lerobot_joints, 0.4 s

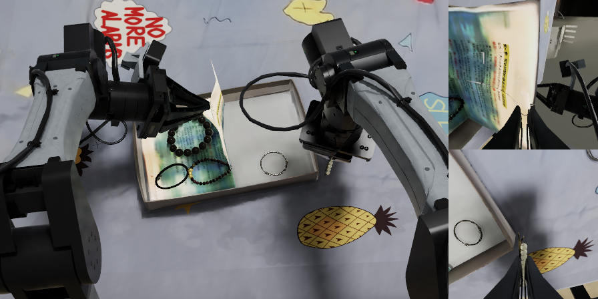R joints 14 103 85 -70 2 35, 330 -123 364, 3 -3 -100, -35 -93 1, 6. L joints 4 113 86 -57 65 -10, 394 79 411, 11 -90 -42, 12 -41 91, 8. Camera 0 18 1122, 41 3 -91, -3 -100 -5
{"right_j1.pos": 13.9, "right_j2.pos": 103.4, "right_j3.pos": 84.9, "right_j4.pos": -70.1, "right_j5.pos": 1.8, "right_j6.pos": 34.9, "right_grip.pos": 6, "left_j1.pos": 4.4, "left_j2.pos": 113.4, "left_j3.pos": 86.2, "left_j4.pos": -57.4, "left_j5.pos": 64.9, "left_j6.pos": -9.7, "left_grip.pos": 9}

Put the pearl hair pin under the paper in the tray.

{"right_j1.pos": 17.4, "right_j2.pos": 120.1, "right_j3.pos": 108.0, "right_j4.pos": -79.1, "right_j5.pos": -0.1, "right_j6.pos": 24.3, "right_grip.pos": 1, "left_j1.pos": 4.4, "left_j2.pos": 113.4, "left_j3.pos": 86.2, "left_j4.pos": -57.4, "left_j5.pos": 64.9, "left_j6.pos": -9.7, "left_grip.pos": 3}
